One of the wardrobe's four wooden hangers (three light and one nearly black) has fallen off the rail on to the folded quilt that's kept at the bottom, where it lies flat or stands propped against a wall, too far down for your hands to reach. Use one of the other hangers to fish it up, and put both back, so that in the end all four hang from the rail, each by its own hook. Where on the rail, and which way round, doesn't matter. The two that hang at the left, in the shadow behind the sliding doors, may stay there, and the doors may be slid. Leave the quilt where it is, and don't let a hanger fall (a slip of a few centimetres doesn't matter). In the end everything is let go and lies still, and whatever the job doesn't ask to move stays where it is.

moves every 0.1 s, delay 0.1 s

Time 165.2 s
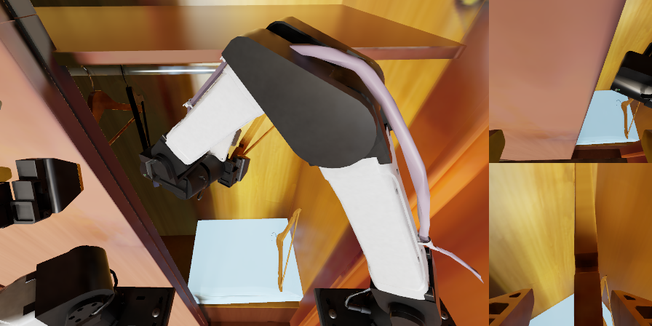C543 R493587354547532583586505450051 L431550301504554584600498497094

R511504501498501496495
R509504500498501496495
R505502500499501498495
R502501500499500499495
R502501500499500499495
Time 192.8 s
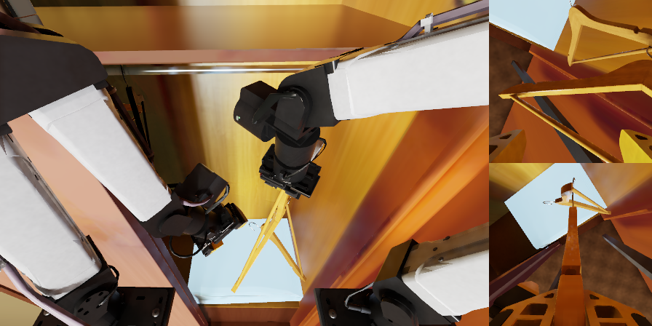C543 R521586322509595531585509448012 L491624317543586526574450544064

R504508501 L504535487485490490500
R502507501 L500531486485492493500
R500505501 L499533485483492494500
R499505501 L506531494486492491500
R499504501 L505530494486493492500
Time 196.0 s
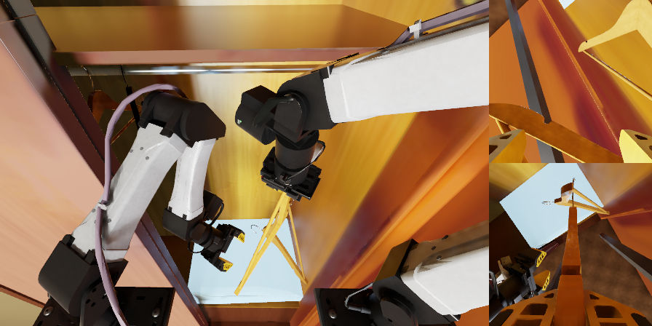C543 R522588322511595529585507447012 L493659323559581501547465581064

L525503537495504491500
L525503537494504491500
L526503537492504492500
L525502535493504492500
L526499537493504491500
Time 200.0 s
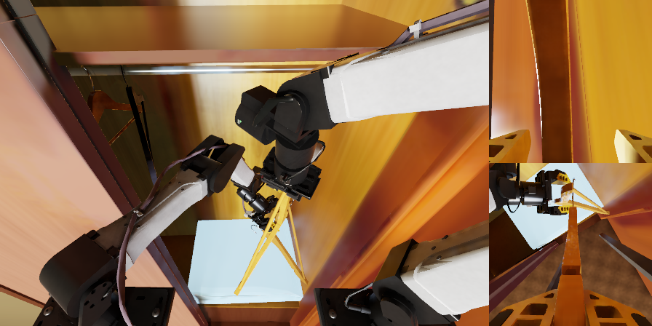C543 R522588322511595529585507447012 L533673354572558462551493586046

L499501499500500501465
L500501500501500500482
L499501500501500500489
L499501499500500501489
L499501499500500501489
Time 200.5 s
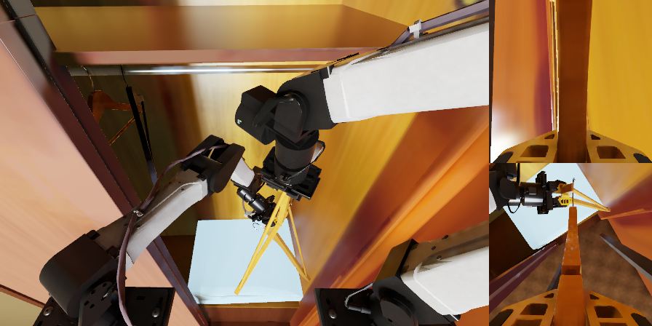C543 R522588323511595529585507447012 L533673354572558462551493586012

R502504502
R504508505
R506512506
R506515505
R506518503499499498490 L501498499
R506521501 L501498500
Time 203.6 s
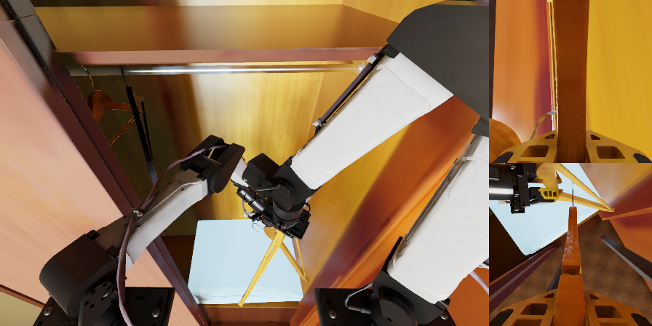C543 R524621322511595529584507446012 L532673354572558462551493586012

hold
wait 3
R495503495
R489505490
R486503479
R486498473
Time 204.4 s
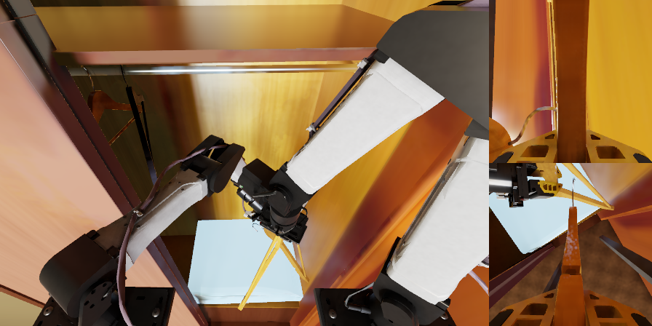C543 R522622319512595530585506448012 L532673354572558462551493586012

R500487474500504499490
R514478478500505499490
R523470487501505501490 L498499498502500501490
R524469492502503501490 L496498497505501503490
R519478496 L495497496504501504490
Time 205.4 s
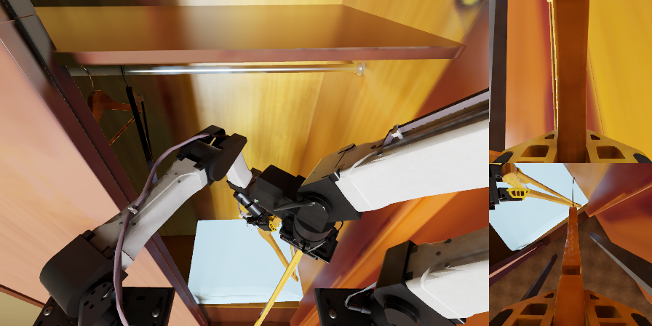C543 R532611306516595527583502445012 L527672350566569469554486583012

R502497501 L471487500526503517490
R502497501 L468488499526503518490
R502497501 L466487499527502518490
R501498501 L466485500528502518490
L465483501528501518490
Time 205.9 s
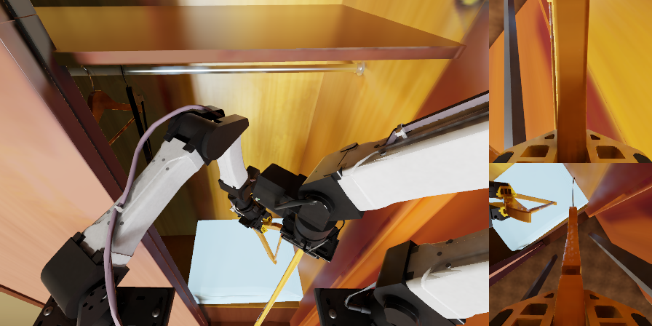C543 R532611306516595527583502445012 L518666347552585490562471573012

L463482501527501519490
L462482501527500519490
L461480501528500519490
L460478501529500520490
L458475500528499521490
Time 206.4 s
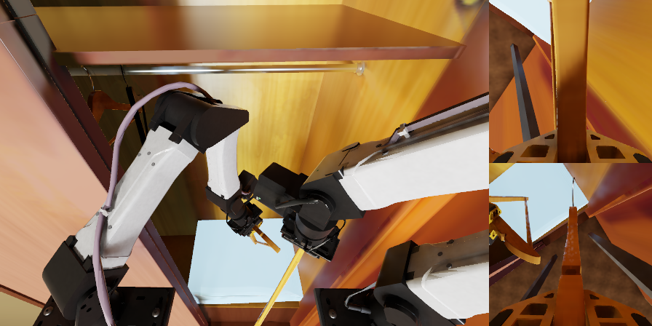C543 R533610306516595527584502445012 L507660343538591515570460560012

L458472501529499521490
L458468503529499521490
L458465505529498522490
L458461508528498522490
L459456512528498522490
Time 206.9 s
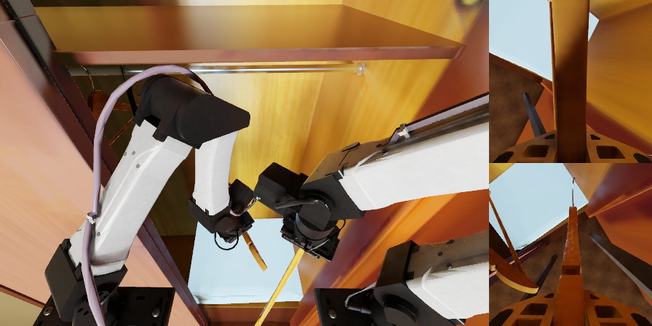C543 R533610306516595527584502445012 L496650339523588542580458544012

L466465513522497518490
L468463516521497518490
L468460517520497518490
L469457517520497518490
L469454520519497518490
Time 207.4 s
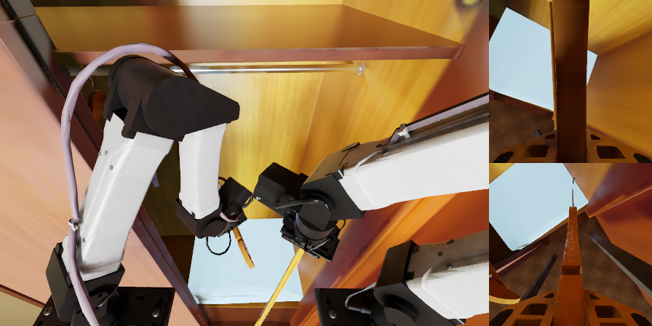C543 R533610306516595527584502445012 L488638342511579560587463534012

L466455519517497519490
L464454519516496520490
L468466515513496516490
L466466515512495516490
L464464514511494518490
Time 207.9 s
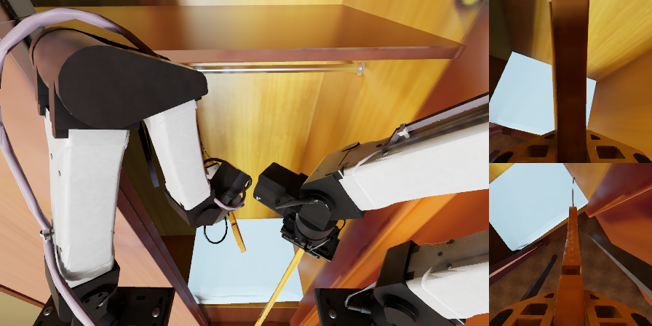C543 R533610306516595527584502445012 L485623348504570571592470525012

L463455517513494518490
L469462515513494515490
L469462513512494516490
L468462510511493518490
L468453513513493518490
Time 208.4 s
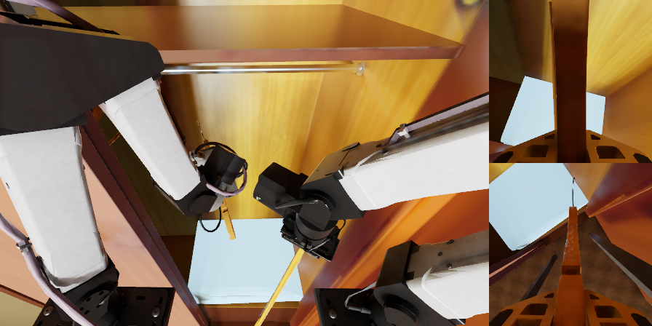C543 R533610306516595527584502445012 L480611352496563577596480521012

L471447515516493518490
L473445514516492519490
L476457511513492516490
L480457511512491515490
L483456511512491514490
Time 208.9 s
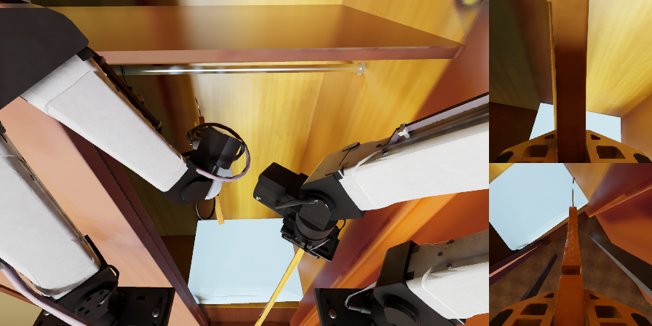C543 R533610306516595527584502445012 L476597356488552584598492519012

L485458517510491512490
L485462524509491509490
L486471525506492506490
L483478524504491505490
L484485522502492504490
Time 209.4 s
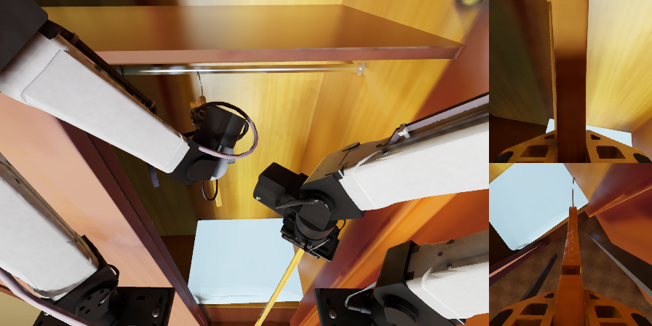C543 R533610306516595527584502445012 L476586363482546587598498521012

L486491522501493503490
L487498521499493502490
L487503518498493501490
L488504513499494501490
L488509508499494500490
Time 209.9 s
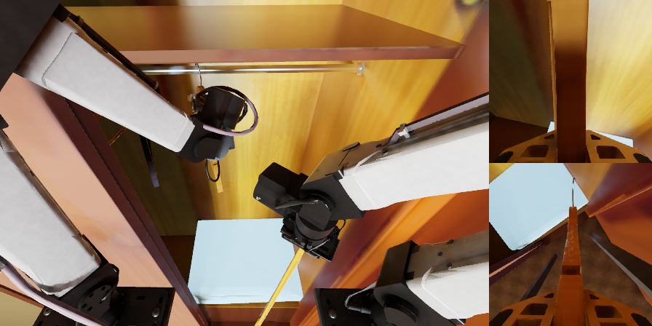C543 R533610306516595527584502445012 L475583371480547586597498524012

L488511506499494500490
L489513505499494499490
L488511503499494500490
L488513501499493499490
L488515500499493499490
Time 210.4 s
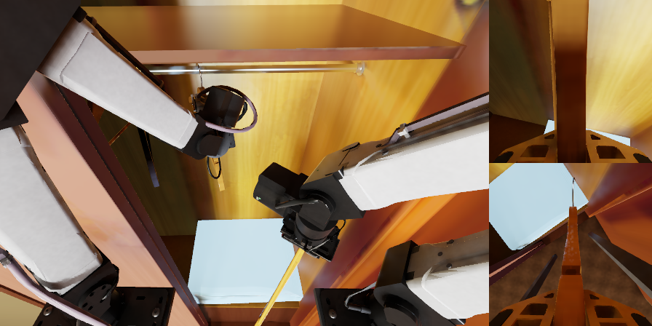C543 R533610306516595527584502445012 L475585373481549585597496524012

L488518499499493499490
L487517498499493500490
L486517496498494501490
L485516495498494501490
L485516495498494501490
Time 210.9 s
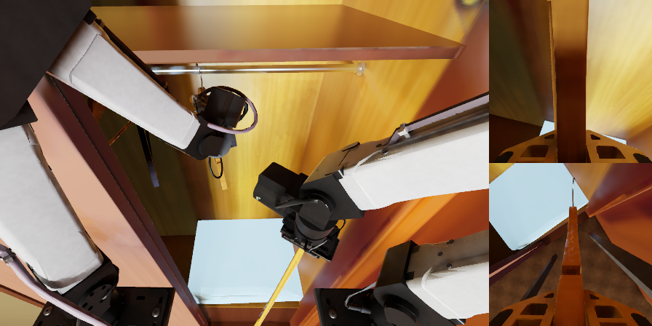C543 R532610306515595527584502445012 L476585374481548586597494525012

L485517495498494502490
L484517495498494502490
L484516494497494502490
L484515493497494503490
L486514493497495502490
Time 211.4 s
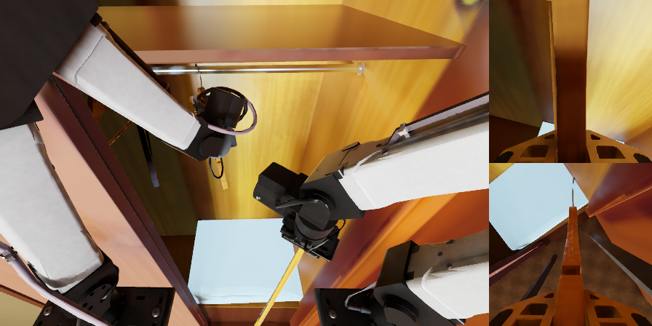C543 R532610306515595527584502445012 L476586374481547586596493526012

L488514493497495502490
L489513493497496501490
L489514493497496501490
L489513493497496501490
L490513493497496501490
L490513493497496501490
L490513493497496501490
L490513493497496501490
L490513493497496501490
L490513493497496501490
L490513493497496501490
L495507496499498500490
L500500499500500500490
L500501499500500500540
L499501499500500500540
L500498500500500500527
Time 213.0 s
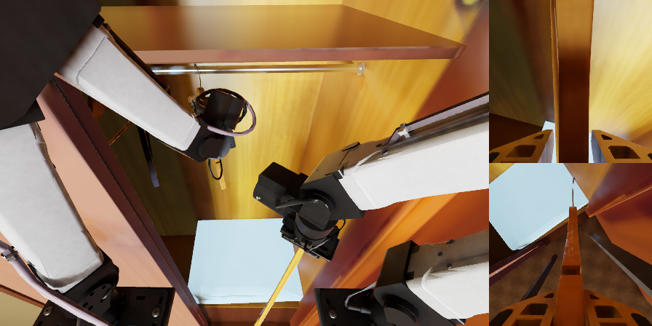C543 R532610306515595527584502445012 L475587374479548585596494527037

L503490504
L504488505503501500500
L504487506503502500500
L504487506503502500500
L504487505503502500500
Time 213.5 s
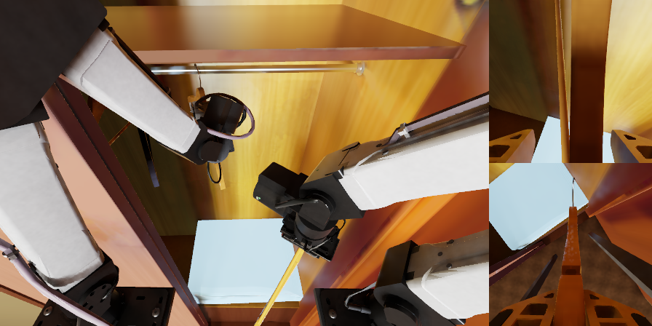C543 R532610306515595527584502445012 L474589373478550584596494528051

L505487505503502500500
L504488505503501499500
L504488505503501499500
R500498505502499499490 L505487497501501498500
R499497509505498498490 L506486489499501498500
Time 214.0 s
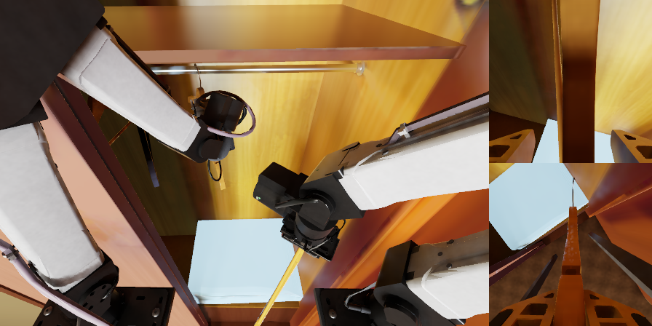C543 R532610306515595527584502445012 L474587374479549585596495527051

R497493518511495497490 L508483477497501497500
R496491526516493495490 L511480469496501496500
R498492523513494495490 L512485476498500496500
R498490523515492493490 L505486475498501496500
R496489526517490492490 L497491468495503499500
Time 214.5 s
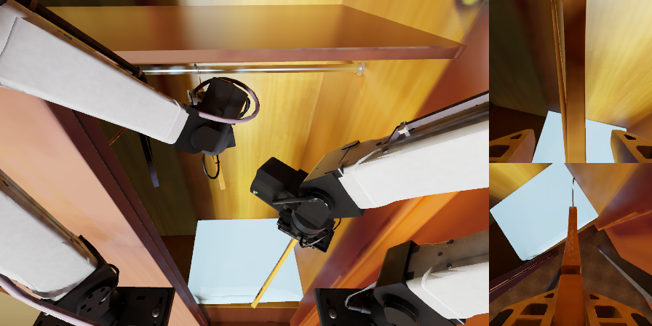C543 R531608312515591539585508449012 L476580365481553583597495525051

R496490524516491492490 L496493469495504500500
R498489523516491490490 L492500464494508501500
R497488524517491489490 L487511459491511504500
R497488523516492490490 L487515459490512505500
R498488521516492488490 L488513460490514506500
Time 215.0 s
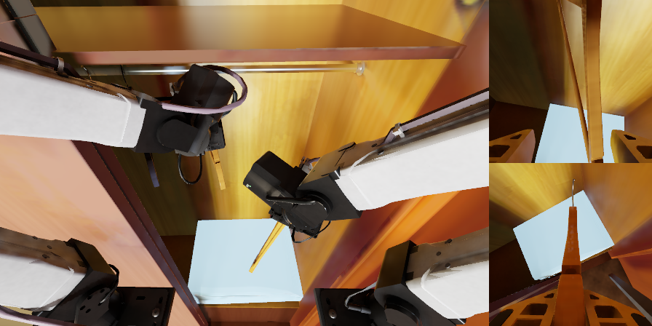C543 R526604322512581558590515459012 L472573353487556582598495519051

R498487521517492488490 L487516458489515507500
R497487520517492488490 L487517459489515507500
R498484520518492486490 L488517460490515507500
R498483520520492484490 L487518458489516508500
R502489513515494485490 L490520468491513507500
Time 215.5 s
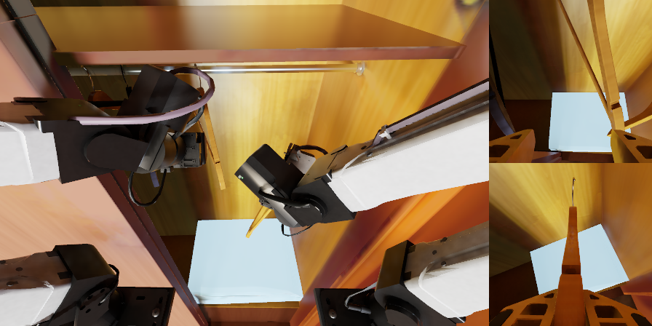C543 R520596333508565576594520472012 L465572338497562578600502502051

R504488511516494483490 L495519477492511506500
R501485513518493482490 L495523481491508506500
R495476515521493481490 L495525484491506506500
R496475513521494478490 L496522489493503505500
R497475510520494477490 L497519492494502504500
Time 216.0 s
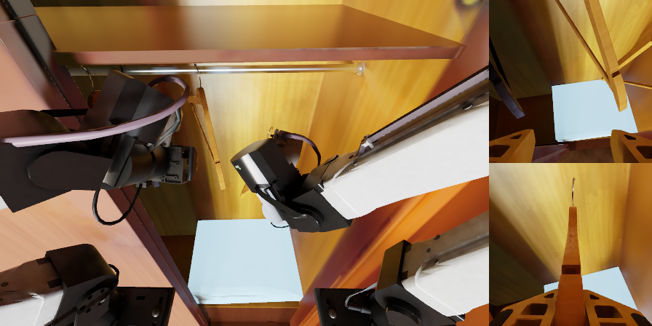C543 R514585342504540592597522487012 L463572331504564576599504491051

R497476508518495476490 L496519493494501504500
R497479504515496475490 L497520493494501504500
R495482502514496475490 L496520493493500504500
R496485499511497478490 L497516495495500503500
R497488497508498479490 L499509498497500501500
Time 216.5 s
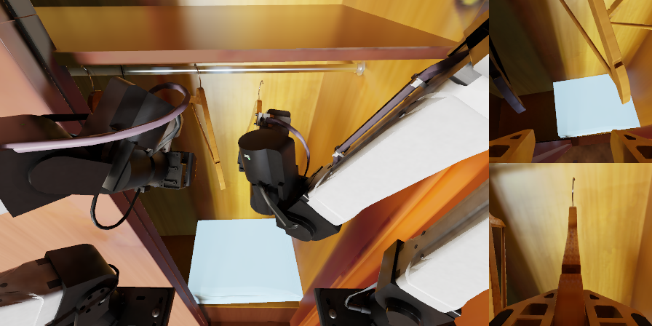C543 R508569348501510599599512498012 L463575330504567574599507489051

R498490494506499484490 L500505499
R498488493505499488490
R498491491504499491490
R498490490504499494490
R499490486504499496490
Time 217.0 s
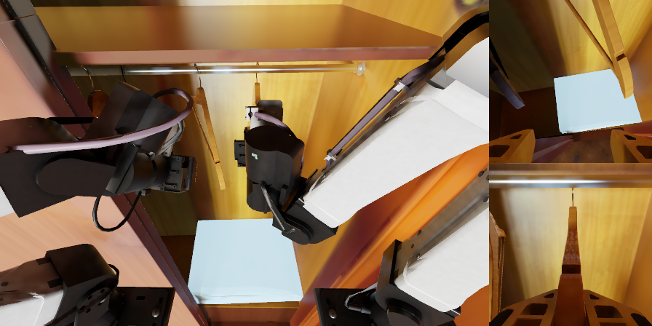C543 R507562348501500600600499499012 L463576329503568573599507489051

R500492483503498497490
R502494480503498497490
R504497479502499498490
R504501479
R505503480
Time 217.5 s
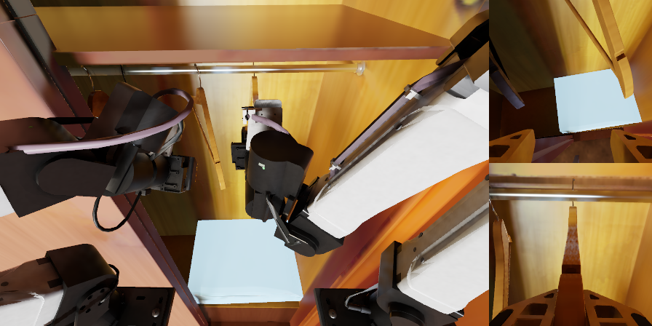C543 R506559342499496600600497501012 L463576329503569573599507489051

R506502485
R506503486
R506503486
R505504485500498499490
R504503488
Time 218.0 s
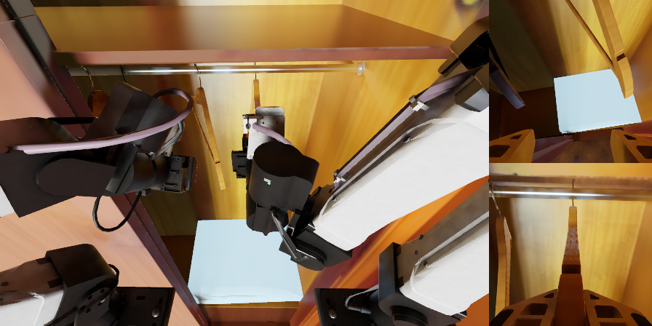C543 R507560338500496600600497500012 L463576329503569573599507489051

R505504491
R505507493499498500490
R505510493499497499490
R504509494499497499490
R502506495
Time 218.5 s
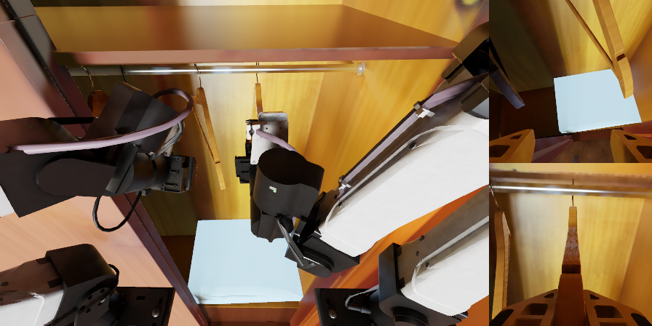C543 R508561336500496600600495500012 L463576329503569573599507489051

R501504495
R501504495
R501504496
R501504496
R500503496
R499501497
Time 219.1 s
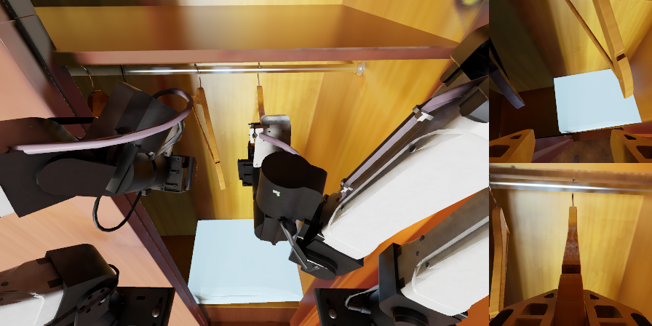C543 R509562336499497600600495500012 L463576329503569573599507489051

R498500498
hold
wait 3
R502508502498500500509
R504516505496500500500
R508529509493499499500
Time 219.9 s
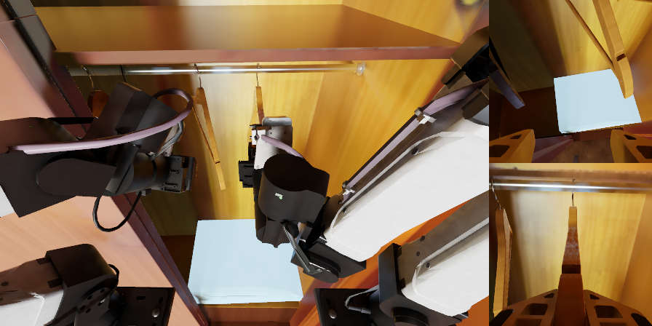C543 R509563335498497600600497502012 L463576329503569573599507489051

R511541512489498499500
R511547517487496499500
R511548519485495501500
R509547521484494501500
R508545521483493500500
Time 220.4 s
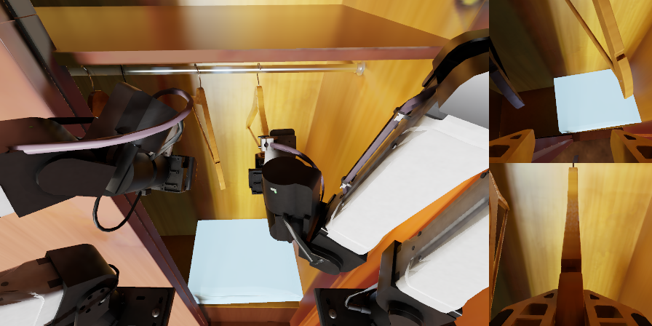C543 R513576341493510599600497507012 L463576329503568573599507489051

R505540518485493500500
R502534515487494499500
R500524510491496499540
R499516506494498499540
R499508505497499499524
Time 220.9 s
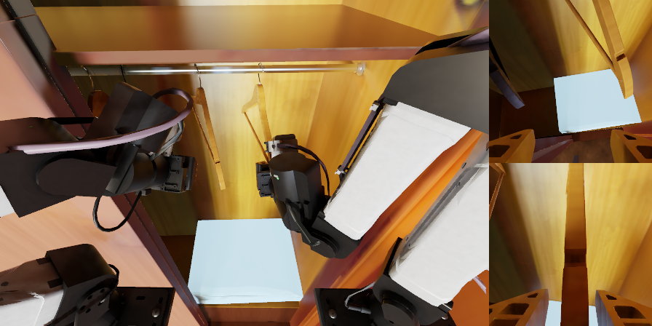C543 R515587346486526596599499515041 L463576329503568573599507489051

R502506506498501499505
R504505506498503498500
R505505506498503498500
R503502506499503499500
R502500505
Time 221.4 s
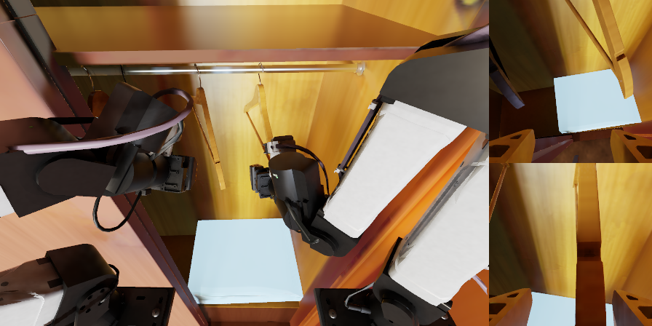C543 R514589346485528595599499516055 L463576329503568573599507489051

R502500501499502499508
R502499499497501499508
R502494497495501500511
R500484497495501502508
R497477496495501504506
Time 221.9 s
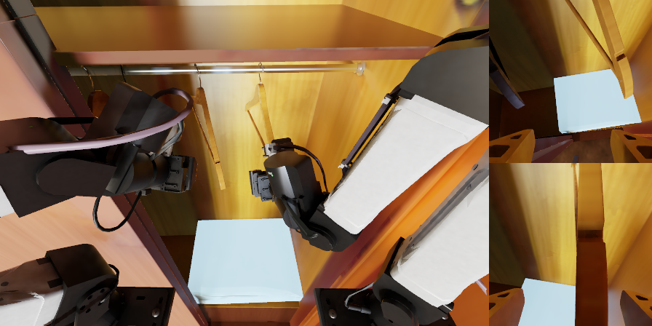C543 R516593345488538592599494515068 L463576329503568573599507489051

R496477495494501505500
R495477494492500506500
R494477493491500506500
R492476491489499506506
R492476491488499506506
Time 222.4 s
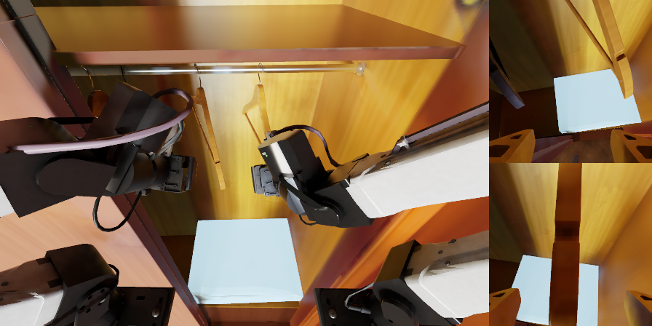C543 R518589341492554584599492514073 L463576329503568573599507489051

R496469497486497508505
R501462504486495510500
R508467503490493512500
R509478498494491511500
R509490491495489507500
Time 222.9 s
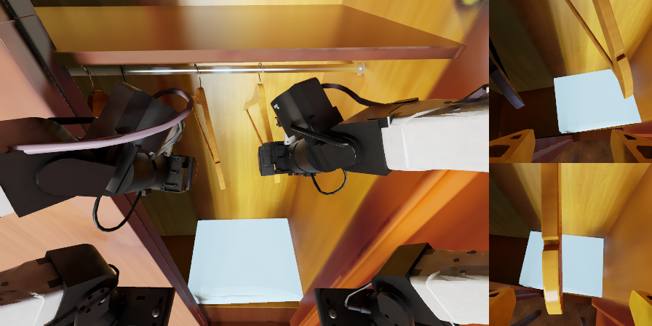C543 R523580341490570570599501513079 L463576329503568573599507489051

R507494491497489505500
R505495492498490504500
R502497492499492502500
R501500491499493501500
R501500490499493501500
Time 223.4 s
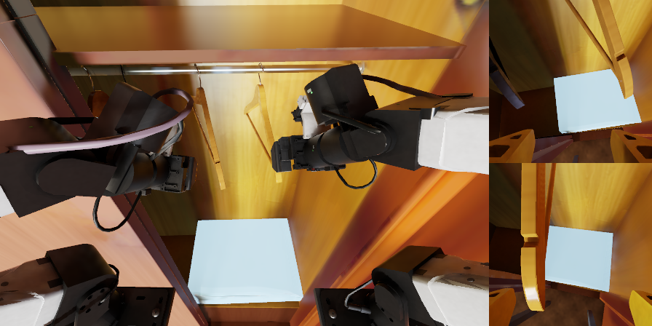C543 R528578339481573566598508519079 L463576329503568573599507489051

R504500489499495501500
R504501489499495500500
R504501489499495500500
R504503490499495500500
R502503491500496500500
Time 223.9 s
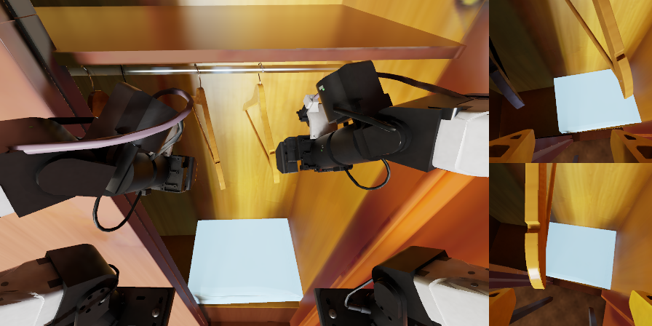C543 R530577337479573565597510521079 L463576329503568573599507489051

R500504492500496500500
R500506493499497499500
R500507493499497499500
R500507493499497499500
R500507493499497499500
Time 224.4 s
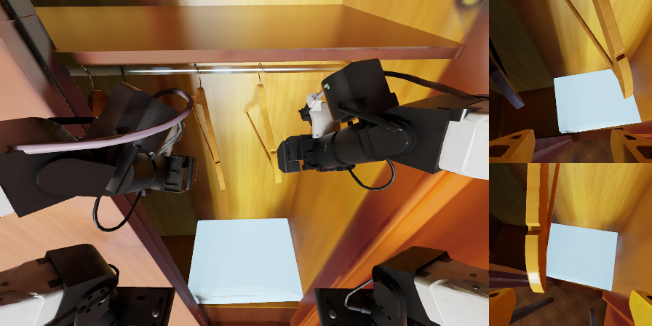C543 R530576336477573565597510522079 L463576329503568573599507489051

R500505495
R500502497
hold
hold
hold
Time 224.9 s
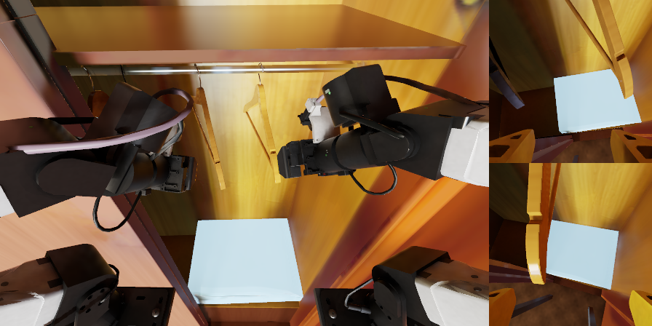C543 R530577335476573564596510525079 L463576329503568573599507489051

hold
hold
hold
hold
hold
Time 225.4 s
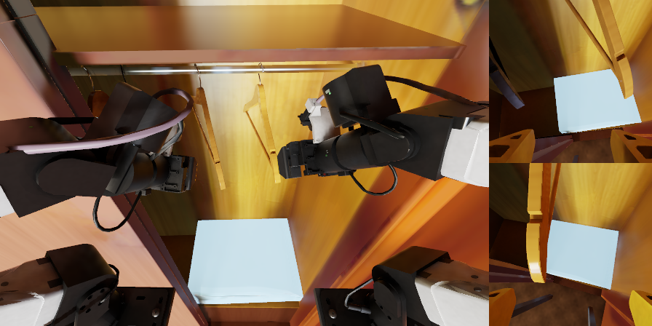C543 R530577335476573564596510525079 L463576329503568573599507489051

hold
hold
hold
hold
hold
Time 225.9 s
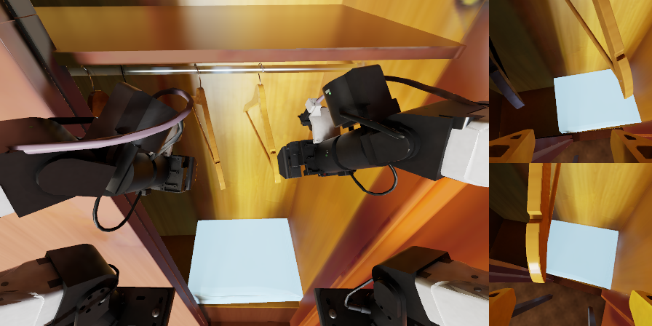C543 R530577335476573564596510525079 L463576329503568573599507489051

hold
hold
hold
hold
hold
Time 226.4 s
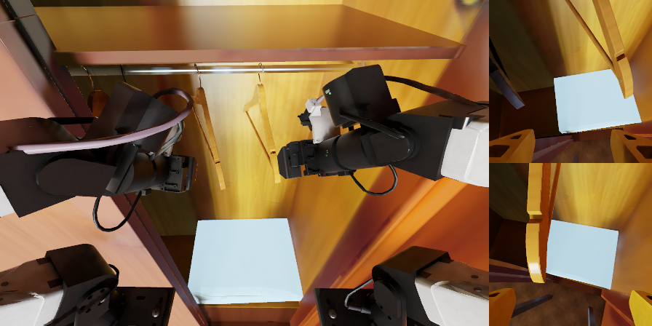C543 R530577335476573564596510525079 L463576329503568573599507489051

done
